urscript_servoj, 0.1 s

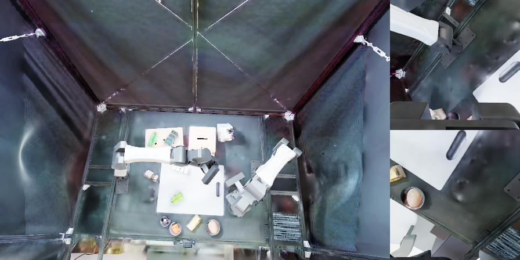R joints 51 73 78 -88 0 106, -195 -259 201, -9 9 -99, 52 -85 -13, 73. L joints -2 105 99 -36 0 53, 42 -120 210, 1 -74 -68, -61 53 -59, 14. Camera -277 -31 1345, 39 1 -92, 2 -100 0
servoj([0.8916, 1.2742, 1.3630, -1.5279, 0.0017, 1.8493]) # right
rq_move(4) # right
servoj([-0.0302, 1.8410, 1.7266, -0.6336, 0.0073, 0.9251]) # left
rq_move(208) # left

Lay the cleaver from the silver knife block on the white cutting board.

rq_move(6) # right
servoj([-0.0924, 1.8101, 1.7006, -0.7544, -0.0386, 1.0046]) # left
rq_move(255) # left
